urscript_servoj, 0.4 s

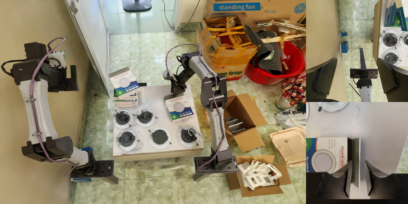R joints 12 140 122 -85 -46 -94, 395 -124 52, -31 66 -68, 95 26 -18, 27. L joints 12 86 111 -87 5 10, 280 359 305, 49 0 -87, 0 -100 0, 87. Camera -165 -12 962, 49 1 -87, -3 -100 -2
servoj([0.2157, 2.4448, 2.1266, -1.4913, -0.7973, -1.6427]) # right
rq_move(176) # right
servoj([0.2029, 1.5000, 1.9396, -1.5099, 0.0917, 0.1812]) # left
rq_move(0) # left

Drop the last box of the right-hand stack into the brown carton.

servoj([0.2152, 2.4936, 2.1596, -1.5002, -0.7916, -1.6415]) # right
rq_move(175) # right
